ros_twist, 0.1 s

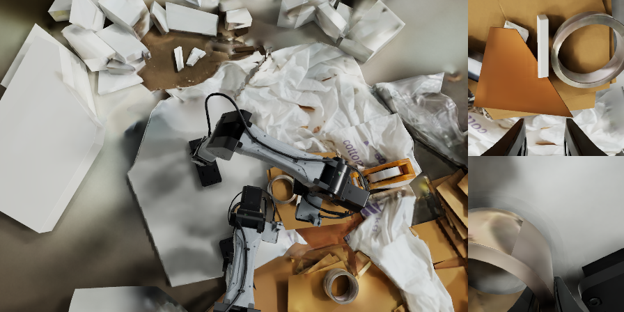R 59 -76 57, -2 -3 -100, -48 -87 4, 11. L 260 -17 193, 6 13 -99, -89 46 0, 29. Camera 20 -84 1113, 7 22 -97, 95 -30 0

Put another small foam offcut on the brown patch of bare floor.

right_twist: {linear: {x: 0.000, y: 0.000, z: 0.000}, angular: {x: 0.00, y: 0.00, z: 0.00}}
right_gripper: {position: 0.005}
left_twist: {linear: {x: -0.029, y: 0.027, z: -0.093}, angular: {x: 0.15, y: 0.19, z: -0.06}}
left_gripper: {position: 0.028}
